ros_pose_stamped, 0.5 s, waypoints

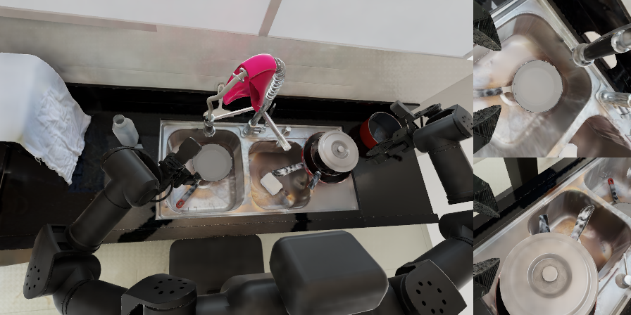R 391 -475 238, -22 40 -89, 64 -63 -44, 55. L 395 189 144, 39 -32 -87, -69 -73 -4, 71. Camera 149 202 1004, 30 -21 -93, -6 -98 20
right_pose: {position: {x: 0.3908, y: -0.4753, z: 0.2379}, orientation: {x: -0.903, y: -0.360, z: 0.030, w: 0.233}}
right_gripper: {position: 0.0555}
left_pose: {position: {x: 0.3951, y: 0.1890, z: 0.1442}, orientation: {x: 0.895, y: -0.362, z: 0.247, w: 0.078}}
left_gripper: {position: 0.0712}

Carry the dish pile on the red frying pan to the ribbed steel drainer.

right_pose: {position: {x: 0.3808, y: -0.5357, z: 0.2254}, orientation: {x: -0.927, y: -0.290, z: 0.000, w: 0.236}}
right_gripper: {position: 0.0465}
left_pose: {position: {x: 0.3698, y: 0.0796, z: 0.1371}, orientation: {x: 0.859, y: -0.467, z: 0.183, w: 0.102}}
left_gripper: {position: 0.0623}
